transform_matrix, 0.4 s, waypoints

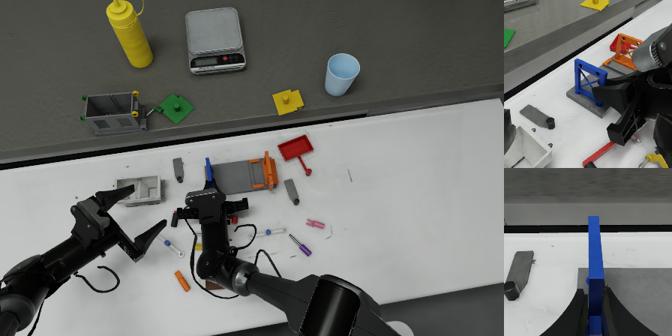R 437 61 47, 92 1 -39, 1 -100 0, 7. L 371 194 145, 56 -74 -36, -80 -60 0, 98. Camera 161 1 794, 38 -5 -92, -14 -99 0
right matrix: 0.395 0.012 0.919 0.437 0.004 -1.000 0.012 0.061 0.919 -0.001 -0.395 0.047; gripper: 0.007
left matrix: 0.217 -0.798 0.563 0.371 -0.285 -0.603 -0.745 0.194 0.933 0.001 -0.359 0.145; gripper: 0.098

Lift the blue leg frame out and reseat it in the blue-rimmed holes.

right matrix: 0.396 0.008 0.918 0.438 0.001 -1.000 0.009 0.061 0.918 -0.002 -0.396 0.041; gripper: 0.000
left matrix: 0.217 -0.798 0.563 0.371 -0.286 -0.603 -0.745 0.194 0.933 0.001 -0.359 0.145; gripper: 0.099
